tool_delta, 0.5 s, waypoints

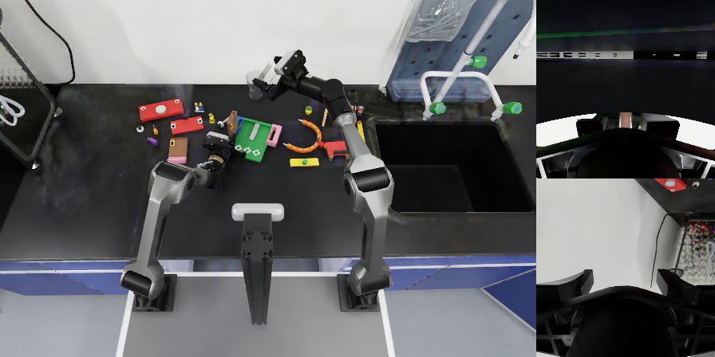R 12 673 746, -76 21 62, -59 18 -79, 81. L -121 990 750, 29 18 94, -96 1 29, 12. Camera 1038, 2 87 50, 100 -2 0

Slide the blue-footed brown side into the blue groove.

R500500500500500500501 L495500539500501500488
